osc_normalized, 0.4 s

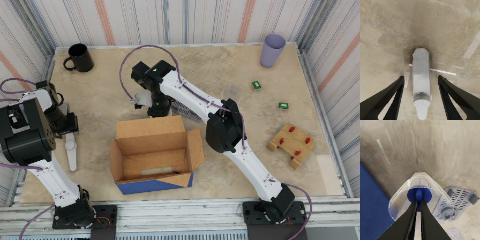R 342 63 77, 3 4 -100, 97 -25 2, 8. L 304 415 17, 0 1 -100, 26 -96 -1, 60. Camera -169 -2 936, 50 0 -87, -2 -100 -1

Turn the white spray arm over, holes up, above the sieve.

[-0.001, 0.001, -0.001, 0.000, -0.013, 0.000, 0.56, 0.000, 0.000, 0.000, 0.000, 0.000, 0.000, 0.69]
